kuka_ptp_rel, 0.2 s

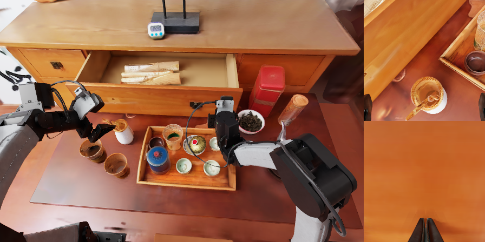R joints 31 117 57 45 28 6, 492 -103 96, 97 4 -23, 5 -100 2, 3. L joints 16 80 66 -40 40 56, 359 297 195, 60 -50 -63, -74 -65 -19, 97. Camera 13 -1 698, 56 6 -83, 6 -100 -3

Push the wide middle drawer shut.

R: PTP_REL {A1 -1.12, A2 2.24, A3 3.84, A4 -1.54, A5 -1.13, A6 -0.19}
R: GRIP(3.6)
L: PTP_REL {A1 1.96, A2 -3.79, A3 -4.86, A4 -0.19, A5 1.66, A6 0.29}
L: GRIP(98.2)
